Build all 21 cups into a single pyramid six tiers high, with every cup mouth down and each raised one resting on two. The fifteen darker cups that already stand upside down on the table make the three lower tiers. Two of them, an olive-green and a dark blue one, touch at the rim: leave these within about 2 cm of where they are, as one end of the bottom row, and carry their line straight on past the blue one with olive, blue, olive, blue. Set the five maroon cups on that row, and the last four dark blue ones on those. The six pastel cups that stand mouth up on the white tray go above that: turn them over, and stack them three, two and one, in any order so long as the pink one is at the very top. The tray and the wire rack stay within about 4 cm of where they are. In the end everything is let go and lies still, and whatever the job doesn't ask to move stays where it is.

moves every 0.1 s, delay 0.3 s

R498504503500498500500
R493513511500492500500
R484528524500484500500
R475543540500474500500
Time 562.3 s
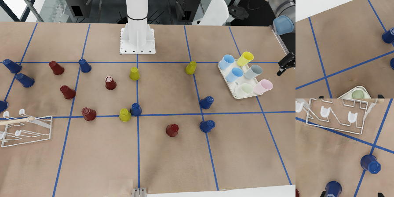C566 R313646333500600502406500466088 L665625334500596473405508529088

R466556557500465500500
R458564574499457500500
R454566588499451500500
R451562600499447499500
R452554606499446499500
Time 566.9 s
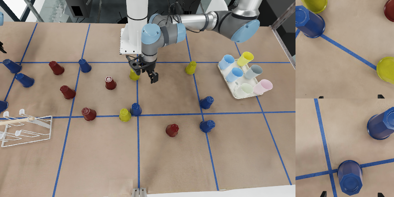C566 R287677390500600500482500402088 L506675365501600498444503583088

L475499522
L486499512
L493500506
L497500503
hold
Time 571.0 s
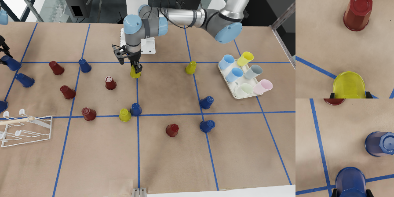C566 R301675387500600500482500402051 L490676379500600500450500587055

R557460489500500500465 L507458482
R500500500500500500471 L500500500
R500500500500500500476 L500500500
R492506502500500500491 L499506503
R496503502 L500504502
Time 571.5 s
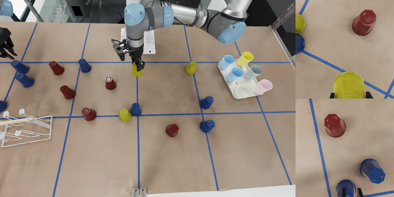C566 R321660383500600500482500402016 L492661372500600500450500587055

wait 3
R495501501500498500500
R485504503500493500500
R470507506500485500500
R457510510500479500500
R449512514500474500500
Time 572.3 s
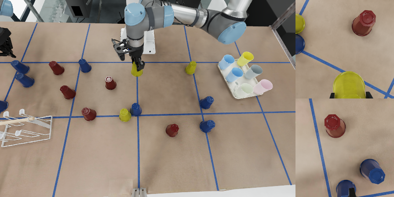C566 R320661383500600500483500402000 L492662372500600500451500587055

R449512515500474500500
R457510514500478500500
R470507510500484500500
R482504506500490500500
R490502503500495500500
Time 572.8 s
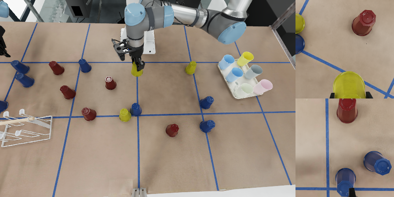C566 R308664386500600500503500400000 L492662372500600500451500587055

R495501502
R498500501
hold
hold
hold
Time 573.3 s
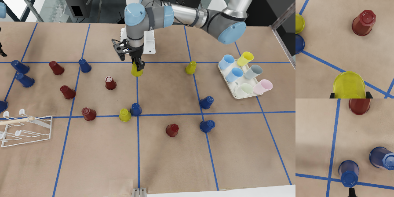C566 R303665388500600500514500401000 L492662372500600500451500587055

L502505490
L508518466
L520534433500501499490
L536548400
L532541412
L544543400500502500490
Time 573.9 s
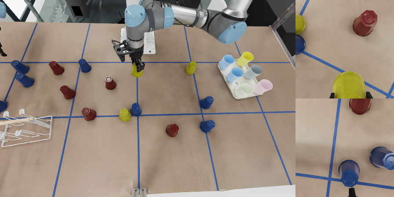C566 R302665388500600500514500401000 L493664368500600500451500587055

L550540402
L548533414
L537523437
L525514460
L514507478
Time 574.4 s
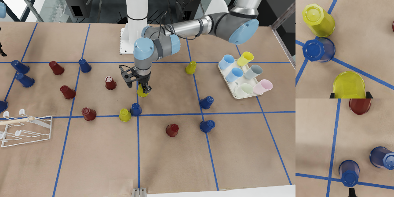C566 R302665388500600500514500401000 L503677342501600500452501588055

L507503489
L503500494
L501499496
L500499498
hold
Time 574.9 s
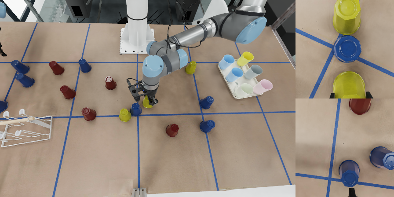C566 R302665388500600500514500401000 L510681330500600500453500588055

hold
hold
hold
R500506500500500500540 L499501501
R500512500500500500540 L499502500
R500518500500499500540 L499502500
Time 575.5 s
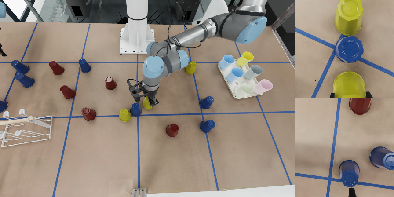C566 R303665388500600500514500401000 L511681329500600500452500588055

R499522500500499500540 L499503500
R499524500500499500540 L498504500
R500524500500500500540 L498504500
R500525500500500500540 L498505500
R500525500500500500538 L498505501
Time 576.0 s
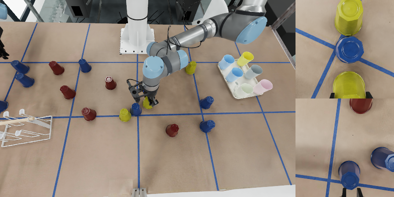C566 R303669388500600500515500401029 L510681329500600500452500588055

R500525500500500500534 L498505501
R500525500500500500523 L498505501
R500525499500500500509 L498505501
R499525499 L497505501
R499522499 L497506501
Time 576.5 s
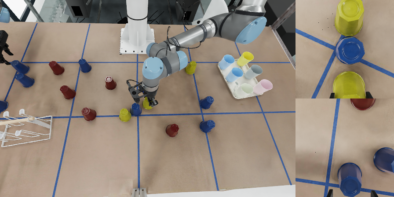C566 R303676388500600500515500401073 L510682329500600500452500588055

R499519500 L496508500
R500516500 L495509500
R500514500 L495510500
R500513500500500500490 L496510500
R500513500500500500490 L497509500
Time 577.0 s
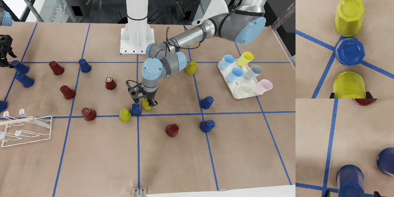C566 R303683388500600500515500401078 L509684328500600500452500588055

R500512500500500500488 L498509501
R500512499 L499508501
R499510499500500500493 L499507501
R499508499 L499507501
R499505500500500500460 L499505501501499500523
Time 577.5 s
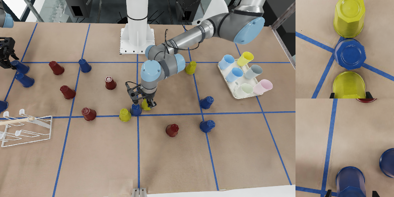C566 R303687388500600500515500401068 L509686328500600500452500588055

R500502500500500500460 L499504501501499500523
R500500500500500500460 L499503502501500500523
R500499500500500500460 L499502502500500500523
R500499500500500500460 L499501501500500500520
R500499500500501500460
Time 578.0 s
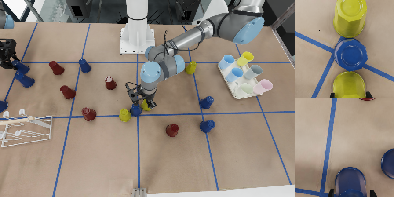C566 R303689388500600500515500401062 L508688328500600500452500588056

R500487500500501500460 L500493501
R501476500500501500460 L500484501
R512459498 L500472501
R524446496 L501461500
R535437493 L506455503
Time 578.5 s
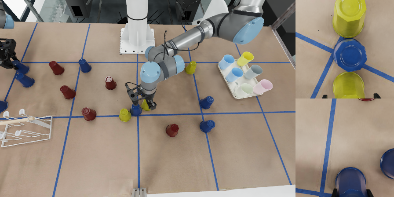C566 R303688388500600500515500401054 L508688328500600500452500588078

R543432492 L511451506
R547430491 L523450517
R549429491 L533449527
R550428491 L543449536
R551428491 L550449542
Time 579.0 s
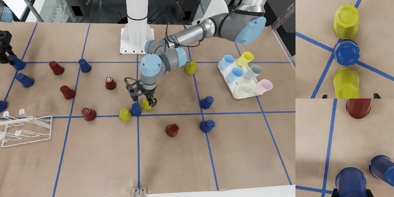C566 R310672386500600500515500401054 L508677330500600500452500588078

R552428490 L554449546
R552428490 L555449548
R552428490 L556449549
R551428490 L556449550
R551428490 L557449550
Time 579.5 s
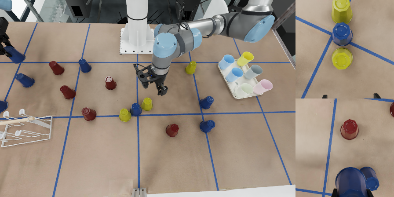C566 R325651383500600501515501401054 L520662340500600500452500588078

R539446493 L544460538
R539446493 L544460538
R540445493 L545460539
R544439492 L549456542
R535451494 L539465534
